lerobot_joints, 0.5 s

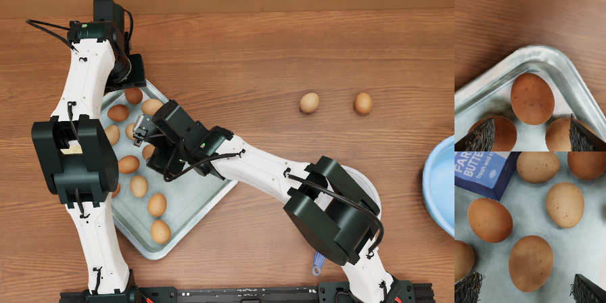R joints 50 124 87 -15 -12 -13, 327 193 73, 24 61 -76, 93 -38 -1, 61. L joints 1 134 118 -64 -3 -7, 497 268 80, 18 4 -98, 15 -99 -1, 54. Camera 27 33 898, 34 0 -94, -3 -100 -1
{"right_j1.pos": 50.4, "right_j2.pos": 123.7, "right_j3.pos": 87.3, "right_j4.pos": -14.7, "right_j5.pos": -12.0, "right_j6.pos": -13.3, "right_grip.pos": 64, "left_j1.pos": 1.0, "left_j2.pos": 133.5, "left_j3.pos": 117.8, "left_j4.pos": -64.0, "left_j5.pos": -2.6, "left_j6.pos": -7.3, "left_grip.pos": 56}

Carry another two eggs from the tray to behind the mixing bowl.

{"right_j1.pos": 50.3, "right_j2.pos": 124.0, "right_j3.pos": 87.6, "right_j4.pos": -14.5, "right_j5.pos": -11.6, "right_j6.pos": -13.2, "right_grip.pos": 65, "left_j1.pos": 1.1, "left_j2.pos": 133.8, "left_j3.pos": 117.4, "left_j4.pos": -63.8, "left_j5.pos": -2.1, "left_j6.pos": -7.4, "left_grip.pos": 57}
